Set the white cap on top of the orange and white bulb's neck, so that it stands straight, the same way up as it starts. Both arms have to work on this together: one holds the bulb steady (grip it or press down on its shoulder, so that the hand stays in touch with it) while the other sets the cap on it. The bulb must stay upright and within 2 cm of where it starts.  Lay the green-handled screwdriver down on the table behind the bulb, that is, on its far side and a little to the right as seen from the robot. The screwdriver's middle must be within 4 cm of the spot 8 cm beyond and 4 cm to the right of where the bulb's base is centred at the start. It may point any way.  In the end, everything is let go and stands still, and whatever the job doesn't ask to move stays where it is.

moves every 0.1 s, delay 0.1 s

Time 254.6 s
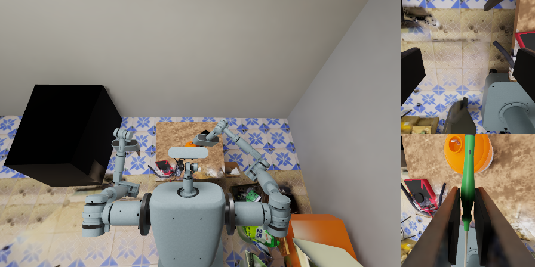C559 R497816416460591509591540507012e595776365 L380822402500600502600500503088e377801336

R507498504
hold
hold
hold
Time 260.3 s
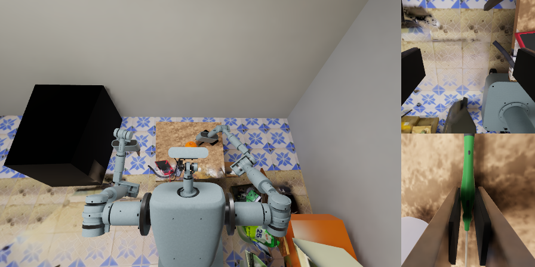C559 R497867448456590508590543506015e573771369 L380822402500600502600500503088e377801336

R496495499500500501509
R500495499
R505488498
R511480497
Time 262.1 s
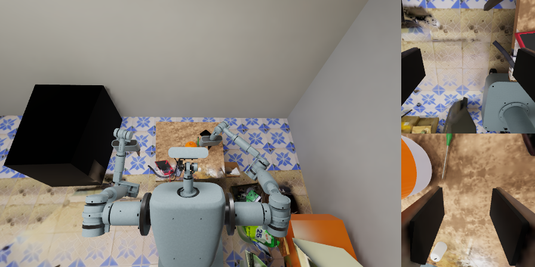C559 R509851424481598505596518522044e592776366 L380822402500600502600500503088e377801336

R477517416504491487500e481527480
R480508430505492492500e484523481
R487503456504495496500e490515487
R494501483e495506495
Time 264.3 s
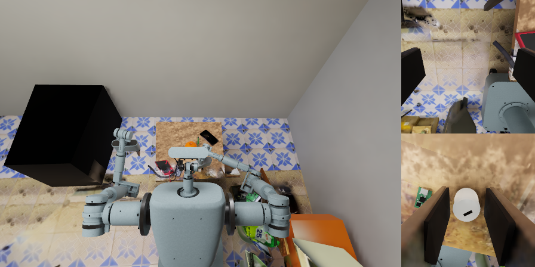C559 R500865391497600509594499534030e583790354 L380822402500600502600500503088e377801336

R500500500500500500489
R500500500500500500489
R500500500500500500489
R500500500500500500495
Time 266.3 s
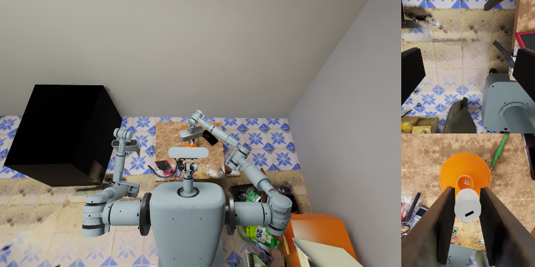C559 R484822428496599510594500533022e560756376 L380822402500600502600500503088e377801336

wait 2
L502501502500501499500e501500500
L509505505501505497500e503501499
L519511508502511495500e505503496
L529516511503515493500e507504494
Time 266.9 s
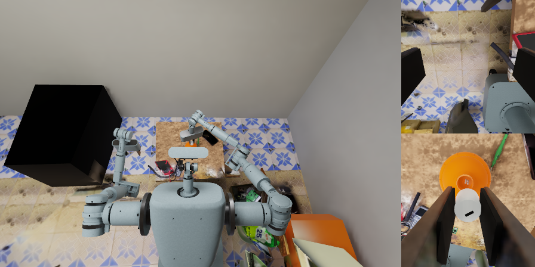C559 R484823428497599510594500533022e560756376 L382822404503600504600497498088e377802336

L537519514504519491500e510505493
L546521515506522488500e512506491
L554522515507523486500e514507489
L560522515509524485500e516507489
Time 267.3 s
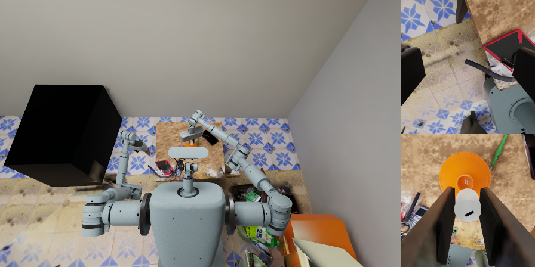C559 R484823428497599510594500533022e560756376 L401831411521597509593483466088e382804333

L565519514511524484500e516507487
L568515513513523483500e517507486
L568512510515521482500e518507485
L568508509516518482500e518507484
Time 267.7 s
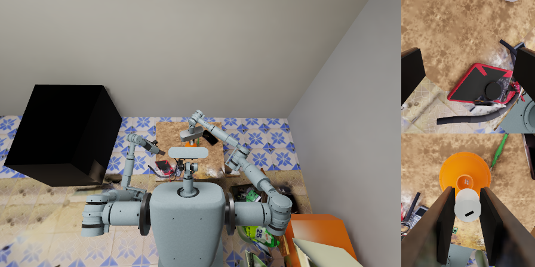C559 R484823428497599510594500533022e560756376 L429838418549586515568473431088e389807327

L565504508516516483500e518505485
L561500509517513483500e517504486
L555497508517509484500e516504485
L547496508516506486500e516504486
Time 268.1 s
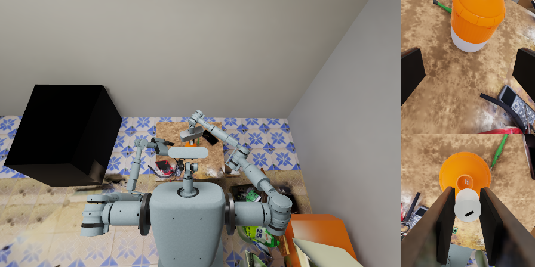C559 R484823428497599510594500533022e560756376 L457838422573565521543480412088e396809321

L540495507515504488500e515503488
L533495507513501490500e513502489
L526496506510500492500e511501491
L519497505508500494500e509501493
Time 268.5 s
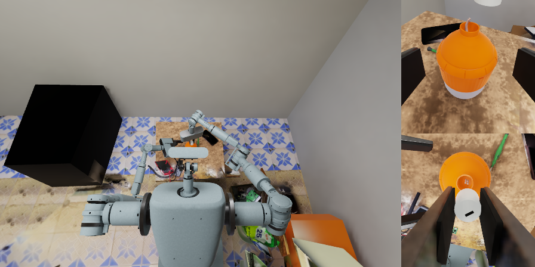C559 R484823428497599510594500533022e560756376 L474836426584545530537494407088e402810316

L513498504506499496500e506501495
L507499502503499498500e503500497
L502500500e501500499
hold
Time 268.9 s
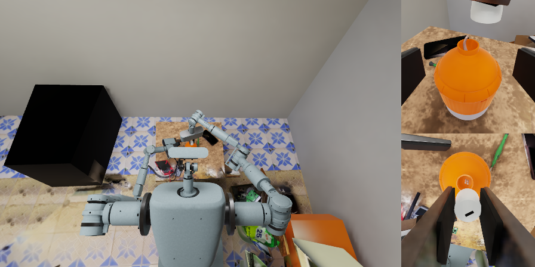C559 R484823428497599510594500533022e560756376 L478835428586538535538499407088e404810314

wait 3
R499501501 L503501502502500497500
R498501503 L506502503503500494500
R498501503 L506503502502500494500e480502503
R498501502 L505503502502500495500e475502505
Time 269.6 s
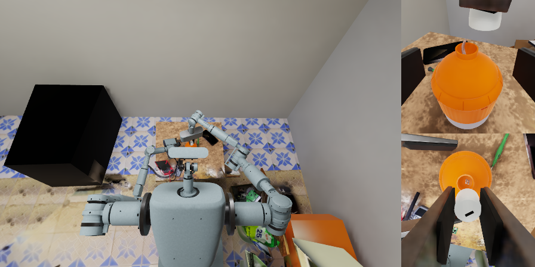C559 R484823428497600509594500533022e560756376 L480835428588533535537500407088e404810314

R498500502 L503504500502501496500
L501503501
R499501501 L503501501500500498494e487500504
R499502502e500494502 L503501502501500497494e485500505
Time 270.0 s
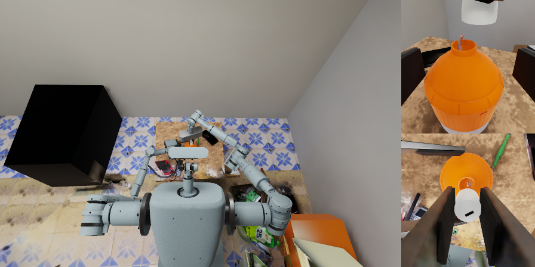C559 R483824428497600509594500534022e559755376 L482836429590526536537499407086e398811314

R499502502e500494502 L503503500501501497500
R500501502 L503502501501500497500
R499501501 L503500501501500497500
R499501501 L502501501e489499505
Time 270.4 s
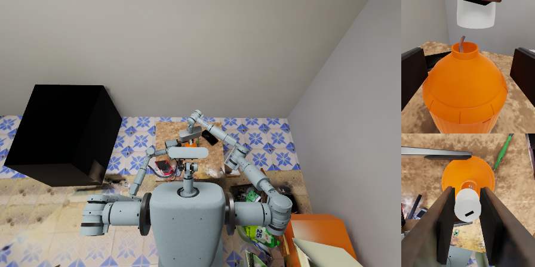C559 R482824429497600509594500534022e558753377 L483837429591521536537499407082e395811316

R499501501 L502501502501500498500e487499505
R499501501 L502501500
R499501501 L501502501501500499500
R500502501 L501501501501500499494
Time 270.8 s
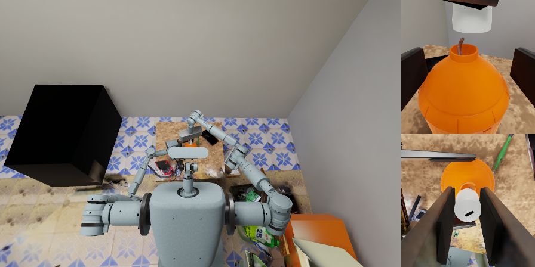C559 R482825429497600509594500533022e558753377 L485837430592518536537499407082e392810317

R500502500 L501500501500500499494
R500502500 L501500501e490499504
R500502500 L501501500e488499504
R500502500 L502501499
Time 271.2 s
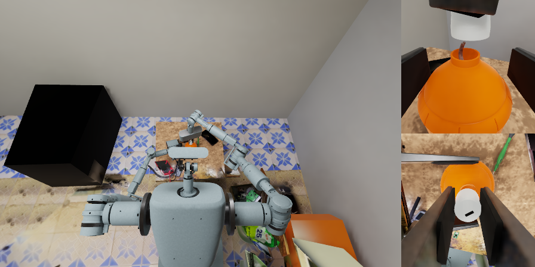C559 R482825430497600509594500533022e558753377 L485837430592516536537499407077e391810318

R500503500
R500503500 L501501501
R500502500
L501500500500500500485
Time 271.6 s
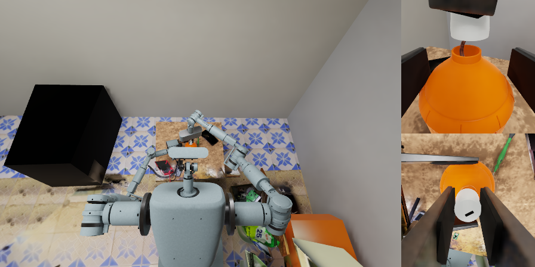C559 R482826430497600509594500533022e558753377 L485837431592517536537500407077e390810319

L500500500500500500485e495500501
L500500500500500500494e494500502
hold
hold
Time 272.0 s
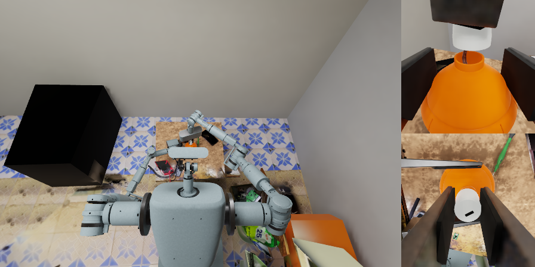C559 R482826430497600509594500533022e558753377 L486836431592516537537500407063e389810320

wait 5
R500502501
R500504502
R500504501
R499505500
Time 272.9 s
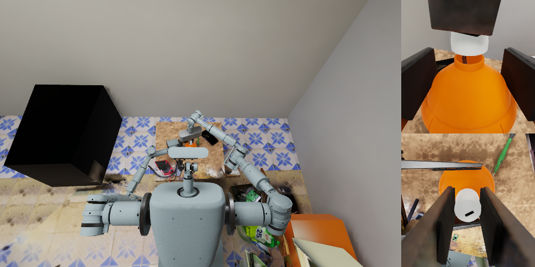C559 R482827431497600509594500533022e557754376 L486836431592516537537500407063e389810320

R500505500
R500503499
R500502500
hold
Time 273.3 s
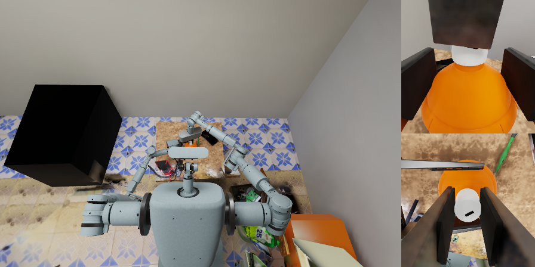C559 R482829431497600509594500533022e557754376 L486836431592516537537500407063e389810320

R500501500500500500514
R500501500500500500514
hold
hold
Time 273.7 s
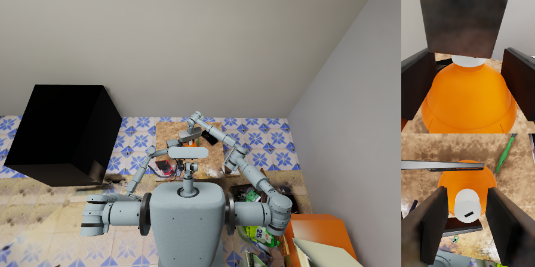C559 R482829431497600509594500533036e557754376 L486836431592516537537500407063e389810320

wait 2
R500493499
R501486498
R501475498
R501467498
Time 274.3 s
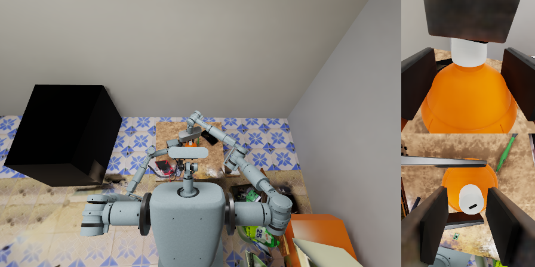C559 R481825429497600509594500535036e558753376 L486836431592516537537500407063e389810320

R510468499501500500509
R519472499500500500509
R513485501
R503497502
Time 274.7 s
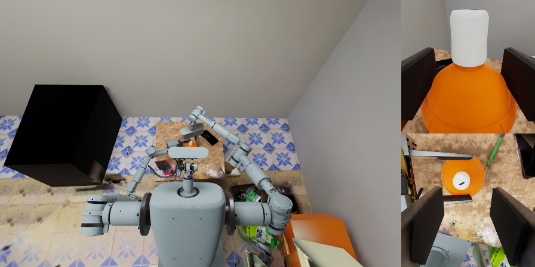C559 R486813428497600509594499535045e562750379 L486836431592516537537500407063e389810320

hold
hold
L499497500500500500513
L498495499500500500513
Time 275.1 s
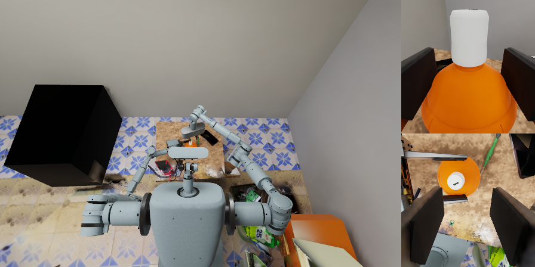C559 R487813429497600509594499535045e563750379 L486837431592516537537500407068e388810319

L488489495500500500515
L479482492500500500512
L469477488
L462473484
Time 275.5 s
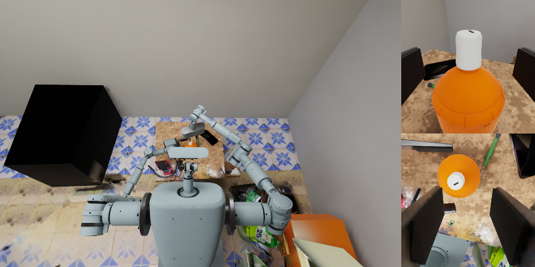C559 R487813429497600509594499535045e563750379 L479830428592516536537499407088e384811316

L477485491
L494498498
hold
hold
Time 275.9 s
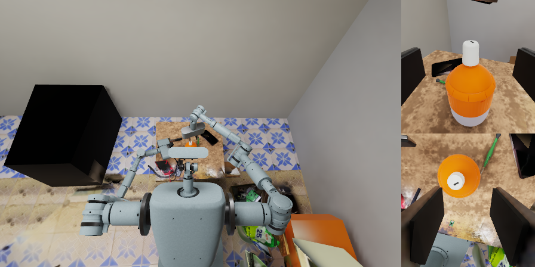C559 R487813429497600509594499535045e563750379 L470825426591517537537500407088e377811312

hold
hold
hold
hold
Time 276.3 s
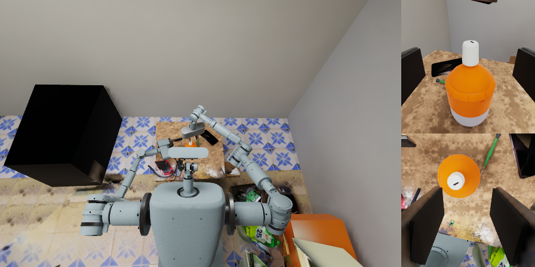C559 R487813429497600509594499535045e563750379 L470825426591517537537500407088e377811312

hold
hold
hold
hold
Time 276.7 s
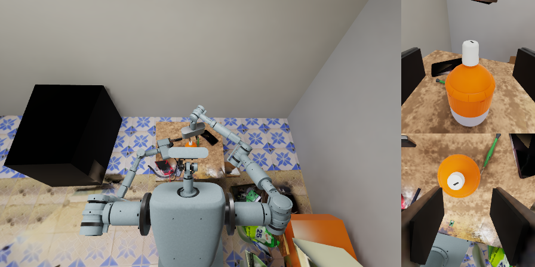C559 R487813429497600509594499535045e563750379 L470825426591517537537500407088e377811312

hold
hold
hold
hold
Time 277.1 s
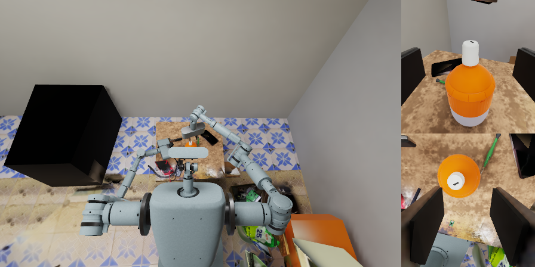C559 R487813429497600509594499535045e563750379 L470825426591517537537500407088e377811312

done
